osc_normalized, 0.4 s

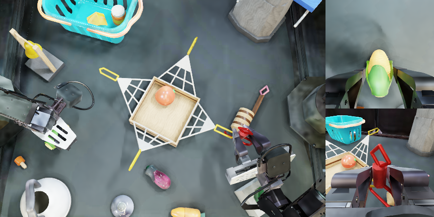R -88 -202 138, 92 32 -23, 33 -95 -1, 18. L -65 264 24, 1 0 -100, -58 -82 0, 41. Camera -242 -14 848, 29 0 -96, 0 -100 0

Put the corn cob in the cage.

[0.000, 0.000, 0.000, 0.000, 0.000, 0.000, 1.00, 0.051, -0.226, 0.297, -0.002, 0.006, 0.014, 1.00]
